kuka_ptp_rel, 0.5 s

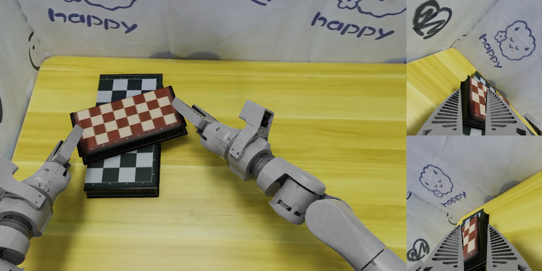R joints -71 -37 -35 -110 82 -9 -9, 552 37 106, 72 63 -29, 23 -61 -75, 54. L joints 113 -2 -20 -137 -59 33 7, 458 283 111, 92 -8 -38, 23 -69 69, 54. Camera 35 -16 861, 51 2 -86, 3 -100 0

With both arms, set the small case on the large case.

R: PTP_REL {A1 -4.74, A2 -6.40, A3 5.47, A4 -9.04, A5 4.96, A6 -0.61, A7 -2.52}
R: GRIP(70.0)
L: PTP_REL {A1 5.35, A2 -0.82, A3 -4.63, A4 -7.73, A5 -5.63, A6 2.75, A7 1.35}
L: GRIP(69.8)
